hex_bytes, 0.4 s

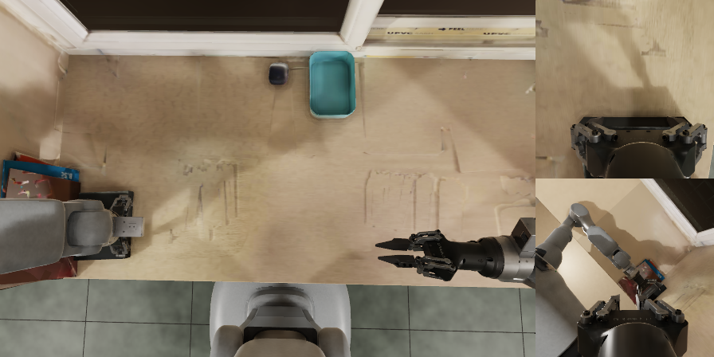R 187 636 -55, -100 0 5, 4 67 74, 25. L -388 889 -11, -12 99 0, 0 0 -100, 101. Camera 905, -3 99 12, 100 4 0

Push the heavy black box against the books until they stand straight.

800800800800800800BF86788068397F97D7806013
